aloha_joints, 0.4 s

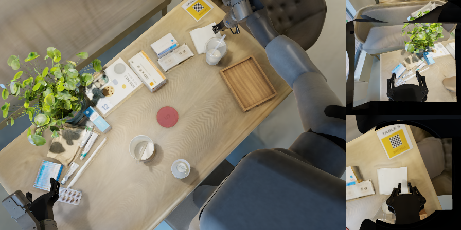R joints 18 41 0 -58 57 66 -18, 440 -554 49, 27 -13 -95, -46 -89 -1, 27. L joints 9 26 -19 -116 -10 57 -34, 463 325 232, 77 -23 -60, -27 -96 1, 72. Camera 178 48 1066, 16 -18 -97, -75 -66 0
[0.152, 0.453, -0.338, -2.021, -0.175, 0.987, -0.597, 1.00, 0.314, 0.709, -0.005, -1.016, 0.994, 1.150, -0.308, 0.37]

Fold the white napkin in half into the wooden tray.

[0.152, 0.453, -0.338, -2.021, -0.175, 0.987, -0.597, 1.00, 0.329, 0.730, -0.047, -0.991, 1.013, 1.142, -0.310, 0.35]
